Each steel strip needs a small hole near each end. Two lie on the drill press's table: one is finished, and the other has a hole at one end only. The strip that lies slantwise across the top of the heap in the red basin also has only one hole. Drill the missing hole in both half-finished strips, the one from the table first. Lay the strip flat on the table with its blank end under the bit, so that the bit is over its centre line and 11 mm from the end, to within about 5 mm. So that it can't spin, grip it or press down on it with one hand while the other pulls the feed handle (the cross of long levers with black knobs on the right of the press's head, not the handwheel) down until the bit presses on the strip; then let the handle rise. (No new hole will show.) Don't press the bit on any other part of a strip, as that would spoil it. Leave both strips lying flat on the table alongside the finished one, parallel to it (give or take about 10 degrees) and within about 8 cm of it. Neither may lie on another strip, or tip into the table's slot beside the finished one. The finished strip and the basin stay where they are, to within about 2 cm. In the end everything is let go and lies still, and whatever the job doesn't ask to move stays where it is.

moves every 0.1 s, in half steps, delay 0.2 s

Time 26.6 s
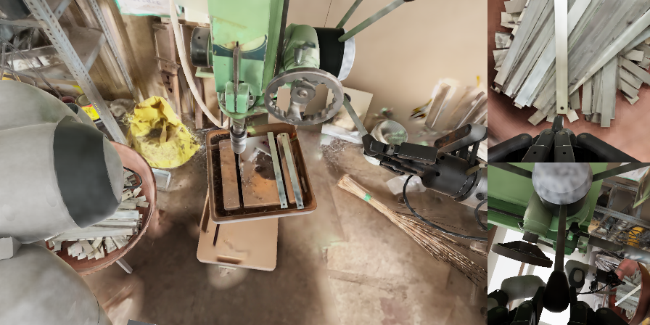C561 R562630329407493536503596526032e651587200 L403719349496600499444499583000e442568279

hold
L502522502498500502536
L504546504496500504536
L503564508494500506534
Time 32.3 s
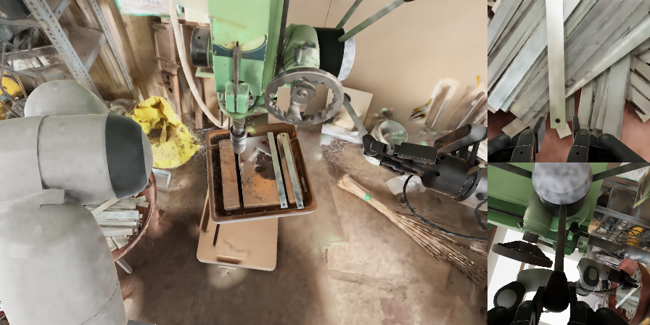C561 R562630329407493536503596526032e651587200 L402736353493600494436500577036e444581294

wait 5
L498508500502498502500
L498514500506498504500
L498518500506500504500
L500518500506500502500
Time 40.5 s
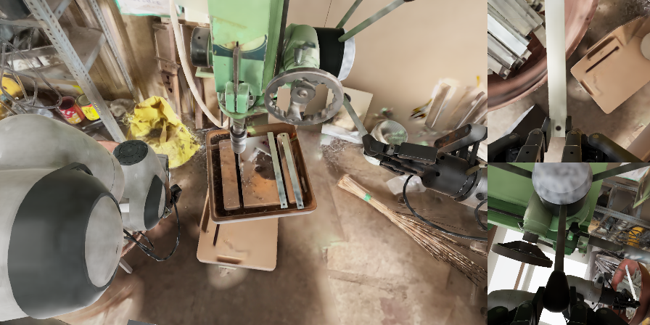C561 R562630329407493536503596526032e651587200 L444721325497600500578502562021e448559264

L534500477500536500490
L532502478502536500490
L534502479502536500490
L534504477500536500490
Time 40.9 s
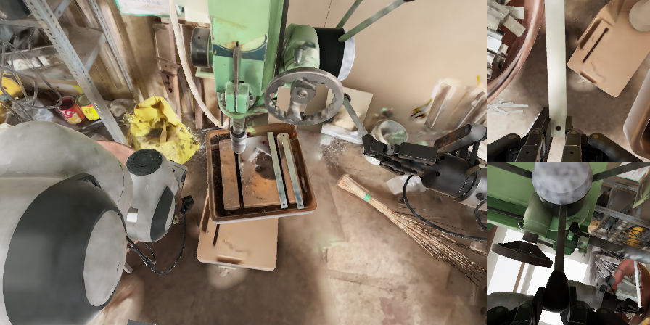C561 R562630329407493536503596526032e651587200 L452722321497600501593502538021e450559263

L534502479500536500490
L532500480500536500490
L532502476500536500490
L534502477500536500490
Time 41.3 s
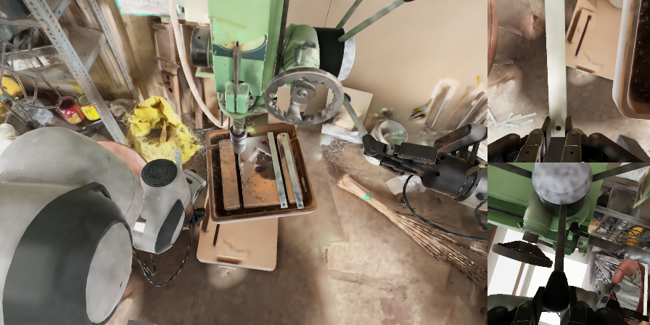C561 R562630329407493536503596526032e651587200 L459723316498600501599502510020e451558262

L534502479500536500490
L532504480500534500490
L528502482502530500490
L519502487502520500490
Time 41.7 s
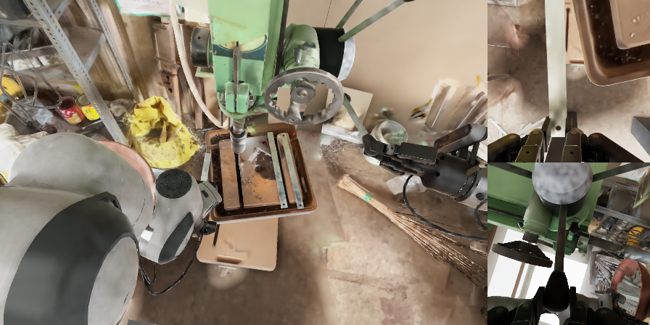C561 R562630329407493536503596526032e651587200 L466724311498600501598502483020e453558261

L513502491500516500490
L513502493500516500490
L515502491500514500490
L513502493500514500490
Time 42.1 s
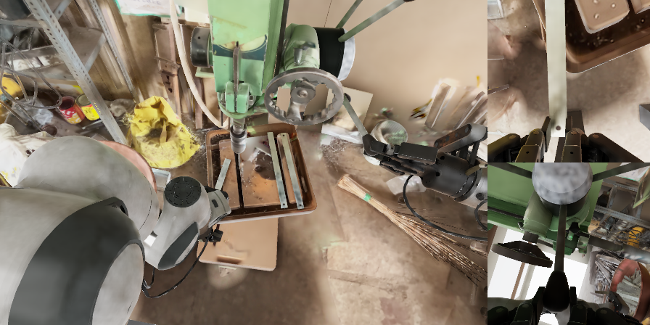C561 R562630329407493536503596526032e651587200 L471724308498600502594503467020e454558261

L508502495500512500490
L506502496500508498490
L504506500498502500490
L498510502
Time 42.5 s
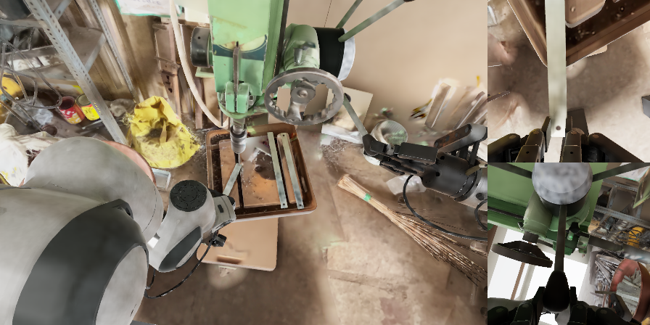C561 R562630329407493536503596526032e651587200 L472725306498600502592502460020e455559262

L500508504
hold
hold
hold
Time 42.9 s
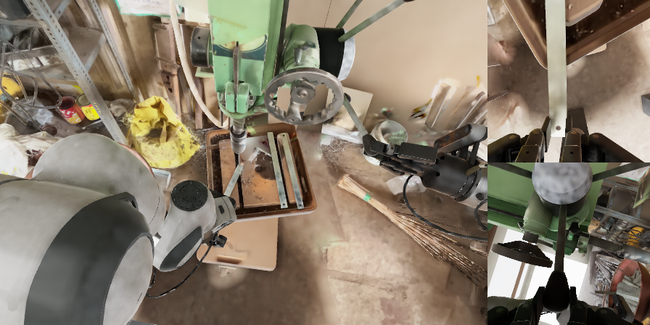C561 R562630329407493536503596526032e652588200 L472726306498600501592502461020e455559263

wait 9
R501520508514500499490
R503544516530500496490
R504568530537502495490
R505594541533504491490
R506598549531506488490
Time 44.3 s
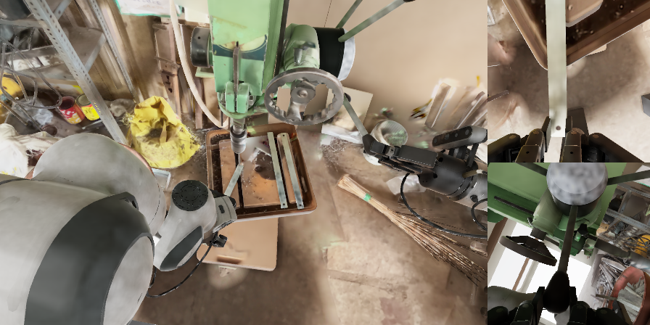C561 R562634331406483531501587549032e657596206 L472726307498600501592502461020e455559263

R508592555531506488490
R507588561531506488490
R509584567531508488490
R510576573531508488490
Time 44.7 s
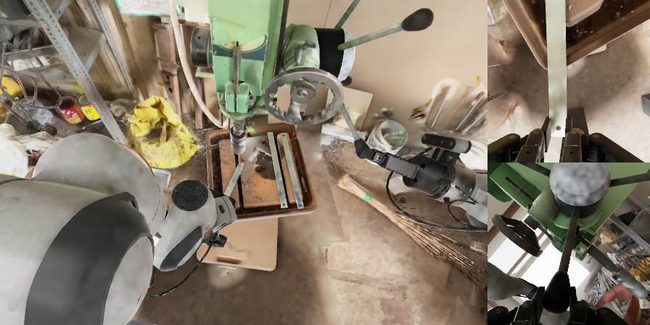C561 R563645336406478527503572569032e662608216 L472726307498600501592502461020e455559263

R510570575529508488490
R508548557515506491490e501552542
R508540553513506493490e497546536
R506536549517506491490
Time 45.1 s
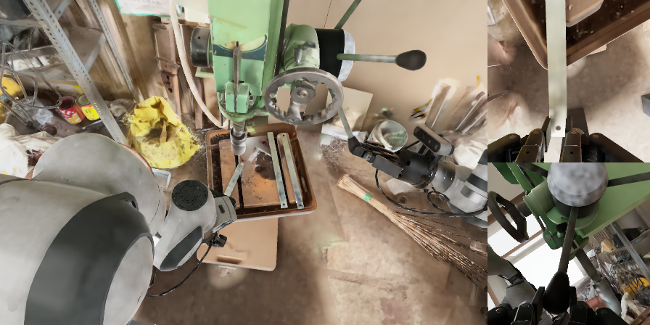C561 R564655346406475522505555583032e663621227 L472726307498600501592502461020e455559263

R506538551517506491490
R506532547513506493490
R505528541508506495490
R505524539508506495490
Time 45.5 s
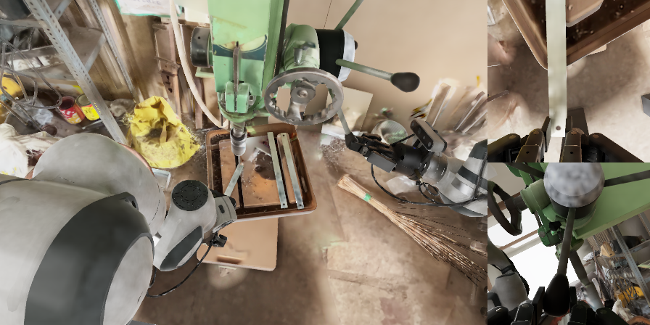C561 R564659351405474519507543590032e662628233 L472726307498600501592502461020e455559263

R505522537506506494490
R504520528500506494490e490490521
R504518528500506494490e490486521
R504518530502506494490
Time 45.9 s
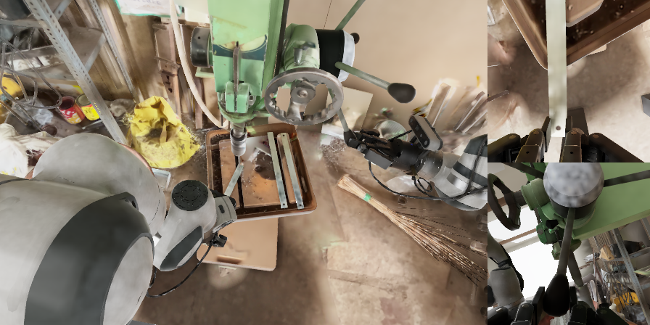C561 R565660354405474517507536593032e661631237 L472726307498600501592502461020e455559263

R505520533504506494490
R504518528502506496490
R504516524500506496490
R502514520498506496490e495486510
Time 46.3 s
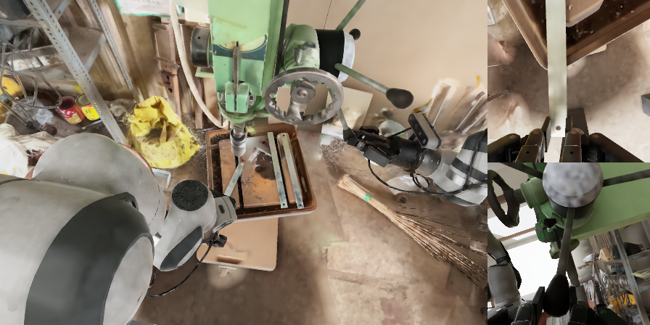C561 R565661357405473516507532595032e660630240 L472726307498600501592502461020e455559263

R503514518496506496490e495484510
R503512518496506496490
R503512518496506496490
R503512518496506496490
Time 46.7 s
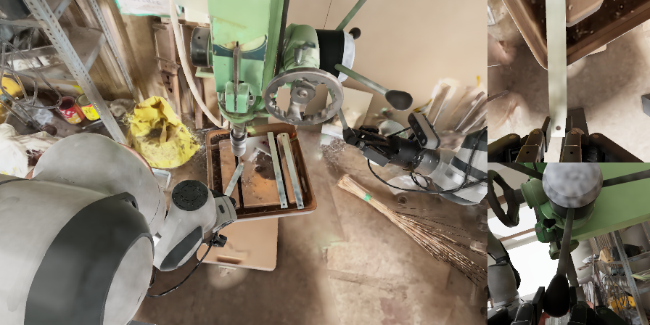C561 R565661357405473516507532595032e660629240 L472726307498600501592502461020e455559263

R503512518496506496490
R503512518496506496490
R503512518496506496490
R503512518496506496490
R503512518496506496490
R503512518496506496490
R503512518496506496490
R503512518496506496490
R500504498484506497490
R498496478470506498490
R495486457462506497490
R496482452458506497490
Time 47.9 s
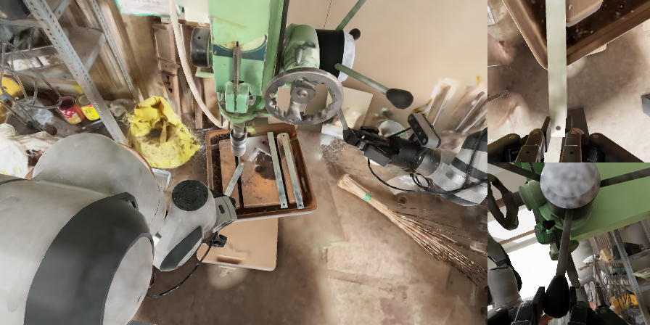C561 R565660354405473519506541591031e660626237 L472726307498600501592502461020e455559263

R496478456460506497490
R495476457460504497490
R495472459460504497490
R495470461458504497490e489436437
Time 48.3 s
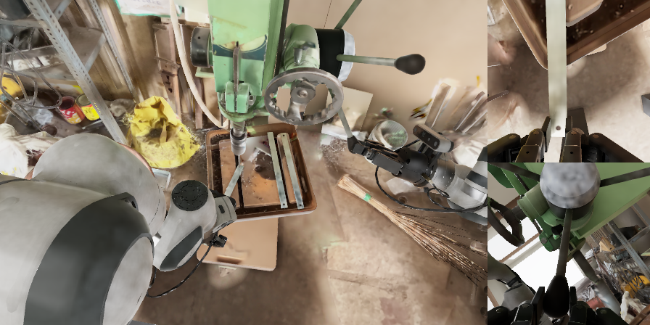C561 R563650341406478526504568573031e661611222 L472726307498600501592502461020e455559263

R497470466458506497490e483438434 L500496500
R496470470460504497490 L500492500502500500490
R496472474458504495490 L527492508502492500490
R498472476458504495490 L553494516502484500490
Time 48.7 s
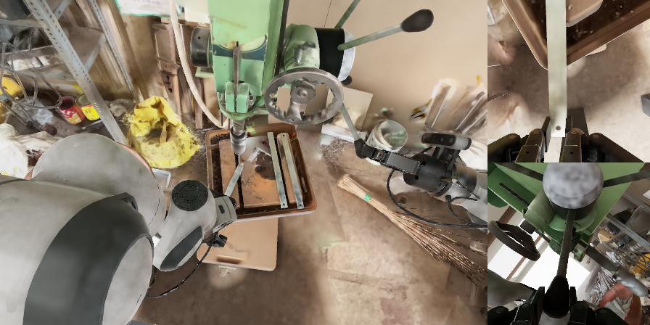C561 R562637333407482531500586550031e657597210 L473725307498600502592502462020e456559263

R498478480462504493490 L572500522500484500490
R497486484466502493490 L568502524498484500490
R499502488480502496526 L564502523498482500490
R499502486494500500526 L564500523500482502490
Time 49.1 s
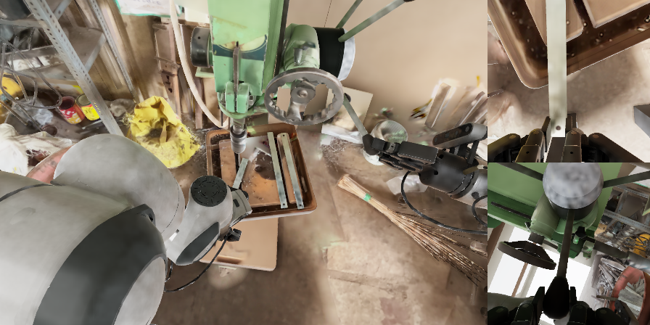C561 R562630331407492535503596530031e651587202 L487725311498600502596502474020e460560263

R500500500500500500526 L500500500500500500490
R500500500500500500518 L500500500500500500490
R504508502496500504509 L496498502502494498490
R506518504 L526496506
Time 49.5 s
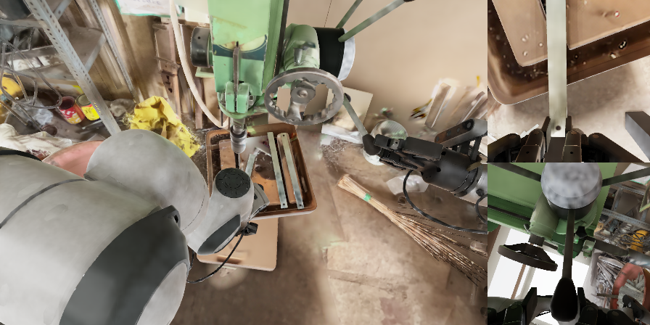C561 R561626330407489534499595530057e650585201 L489725312498600501598502479020e462561265

R504520502 L506502498
R504520502 L492502503
R504520502
R504520502
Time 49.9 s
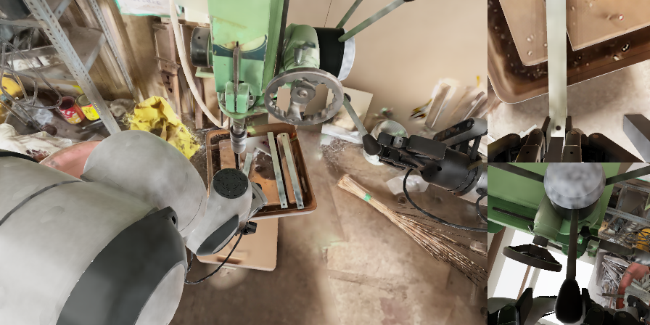C561 R562626330407488534498596529058e651586202 L492724313498600502598502479020e462561264

R502520502
R498520500
R496516498
R500510500
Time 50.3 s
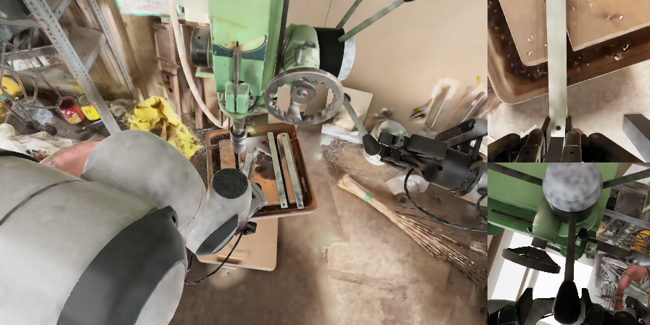C561 R562627331407489535499596529058e651586202 L492724313498600502598502479020e462561264

R500506500
R500504500
hold
hold
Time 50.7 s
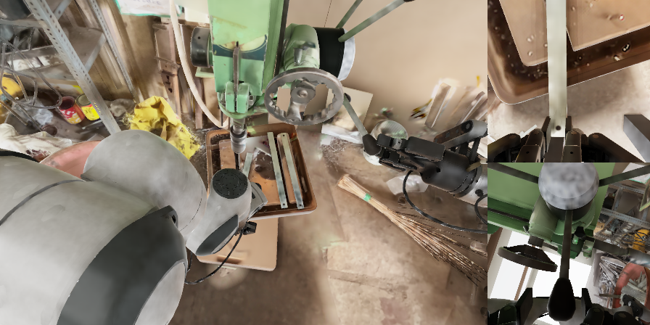C561 R562629331407490535500596528058e651586201 L492724313498600502598502479020e463561265

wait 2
R512502495 L521498508500494500490
R527504490 L541498515500488502490
R550504480 L559498521498486502490
R560504475 L559498521498486502490
R562504473 L554496522498486500490
R558504475 L555496520498486500490
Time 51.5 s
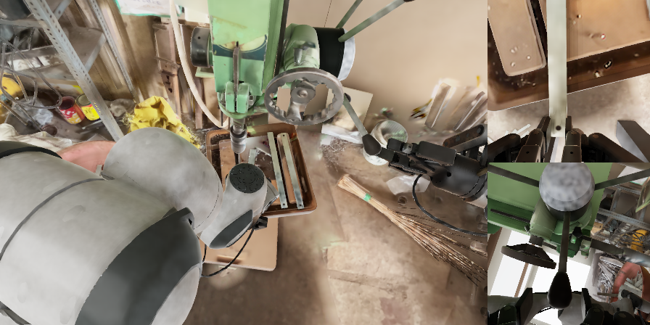C561 R573630327407490536500596528058e650586196 L504724318498600502599503490020e467563267

R546504482 L558496523498486500490
R537502485 L556498523500486502490
R517500493 L553500520500486502490
R504500496 L543500517498488502490
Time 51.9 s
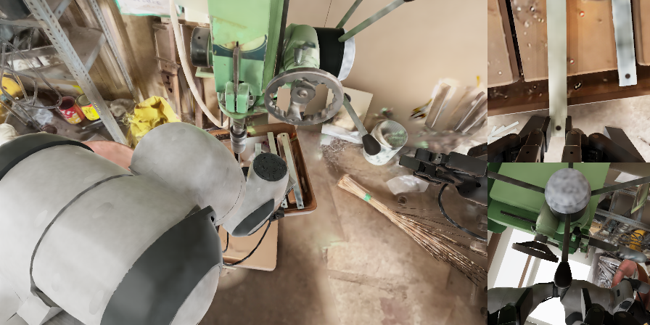C561 R582631324407490536500596528058e649586192 L516723322497600502600503500020e471565269

L533500517498492500490
L527500514498494500490
L523500508500494500490
L520498506500494500490
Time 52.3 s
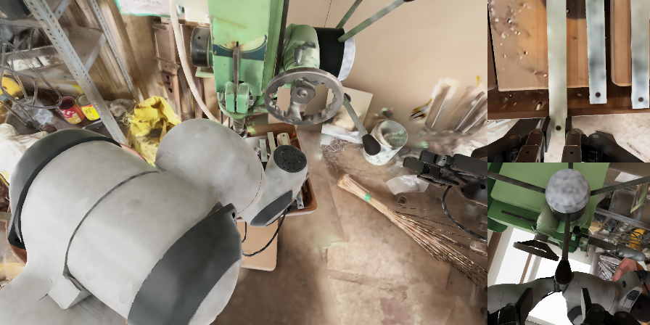C561 R582631323407490535500596528058e649586191 L522723325497600501600503506020e474567271

L516498505
L512500505498496502490
L512500505
L508504503494498500490
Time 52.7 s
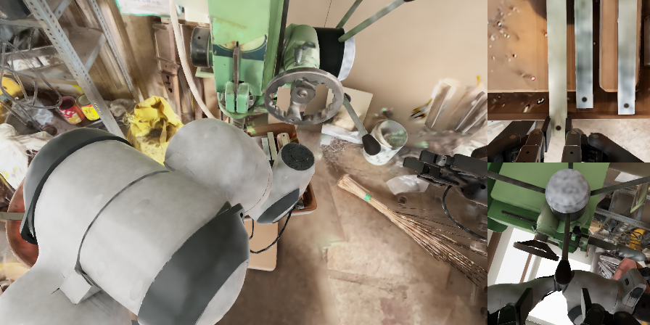C561 R582631323407490535500596528058e649586191 L525724326497600501600503509020e476569272

L502508500490498497490
L500508500492500499490
hold
L504498494
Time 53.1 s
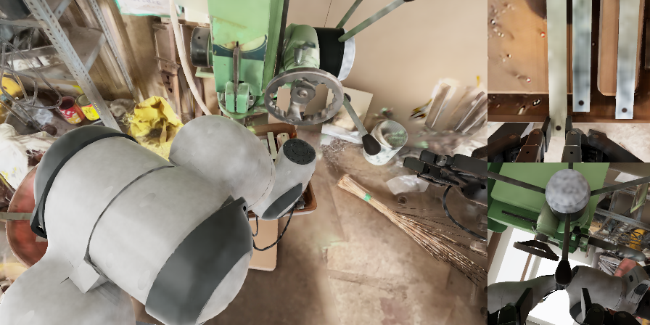C561 R582631323407490535500596528058e649586191 L526725327497600497599503511020e476570273

hold
hold
hold
hold
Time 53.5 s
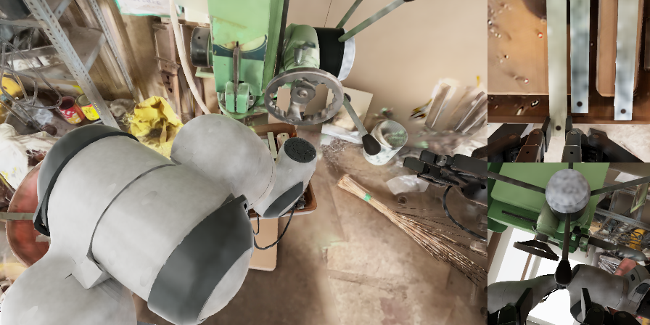C561 R582631323407490535500596528058e649586191 L526725327497600497599503510020e476570274

hold
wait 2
L500500500500500498514
L500500500500500498511
L500500500500500500511
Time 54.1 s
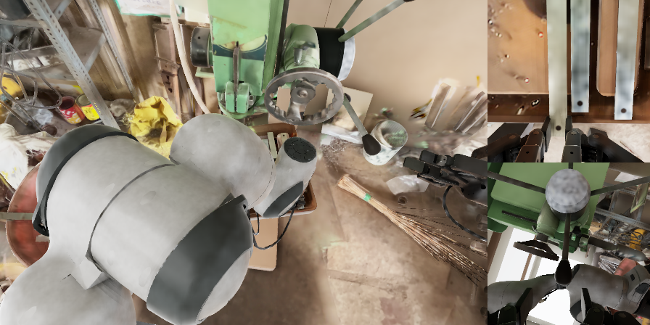C561 R582631323407490535500596528058e649586191 L526725327497600497599503510024e476570274

hold
L502486480
L503472462
L482450446
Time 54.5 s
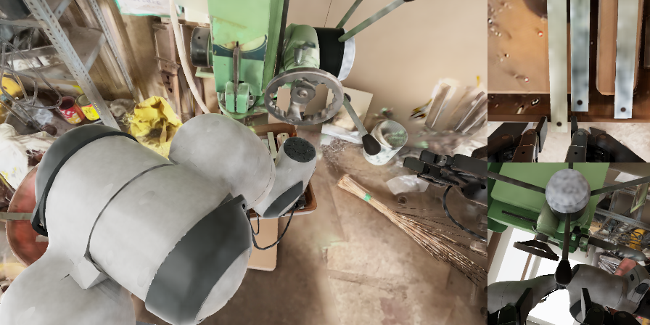C561 R582631323407490535500596528058e649586191 L526724326497600497599503510032e475568271

L460440447
L430438470500500498500
L418438491
L411440505502500496500
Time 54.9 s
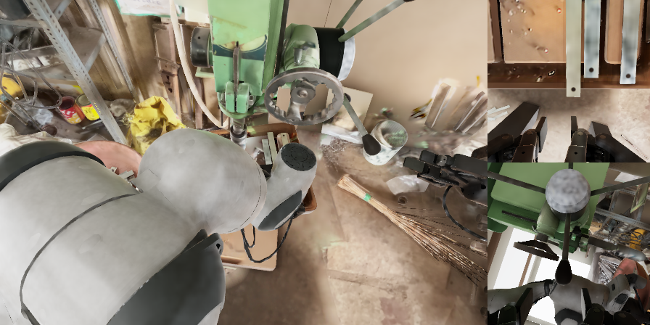C561 R582631323407490535500596528058e649586191 L517711317498600497599503510032e466560258

L416438501
L418442497
L420444502500500498500
L431452505
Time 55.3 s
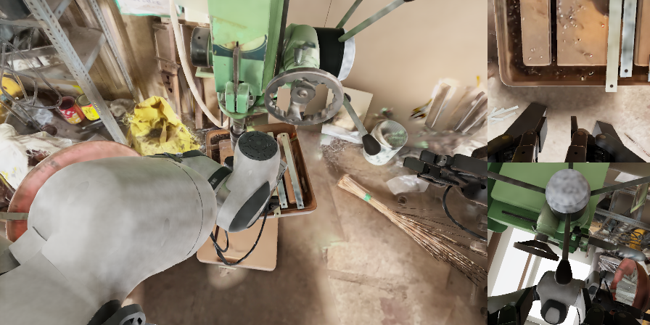C561 R582631323407490535500596528058e649586191 L501699317499600498599501510032e456554245

L440458499
L470478498
L492494499
L504506500
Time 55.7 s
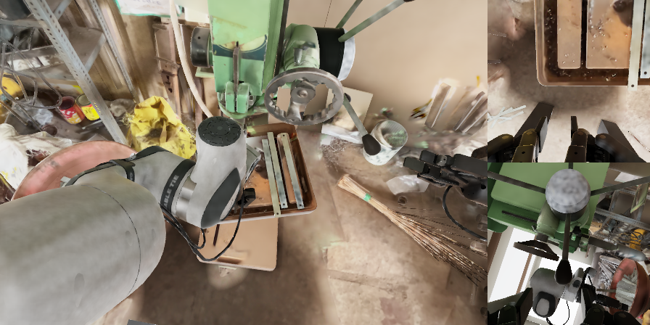C561 R582631323407490535500596528058e649586191 L489690318500600499599500510032e450553234

L504502502
hold
hold
hold
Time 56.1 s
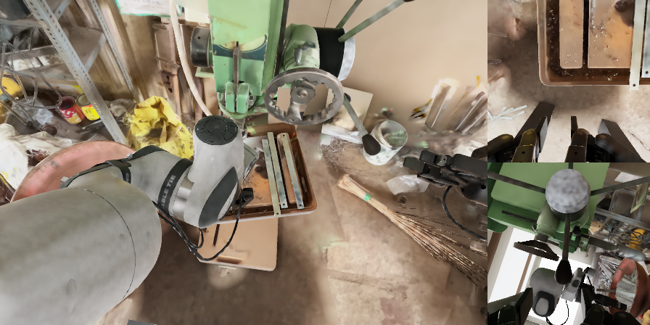C561 R582631323407490535500596528058e649586191 L489691318500600499599500510032e450553233

hold
hold
hold
hold
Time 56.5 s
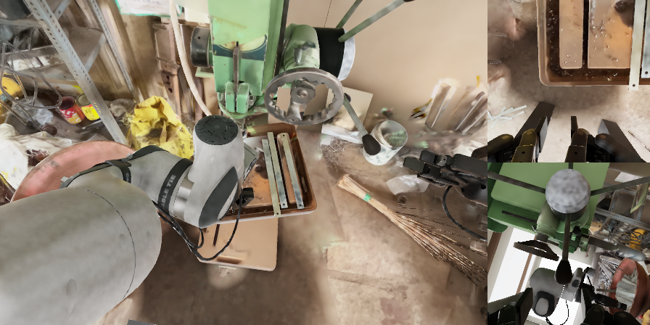C561 R582631323407490535500596528058e649586191 L489691318500600499599500510032e450553233

hold
hold
hold
hold
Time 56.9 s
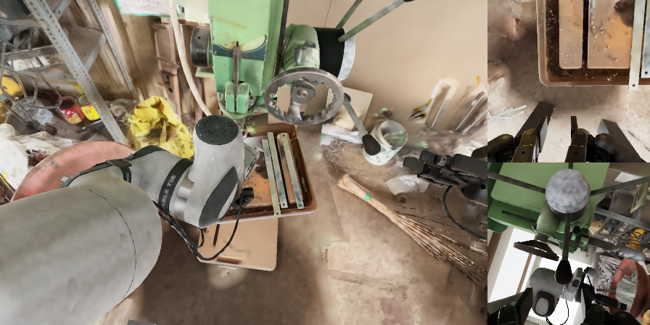C561 R582631323407490535500596528058e649586191 L489691318500600499599500510032e450553233

hold
hold
hold
hold
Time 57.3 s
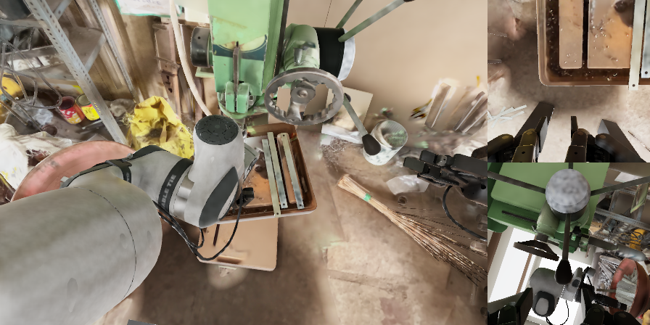C561 R582631323407490535500596528058e649586191 L489691318500600499599500510032e450553233

done
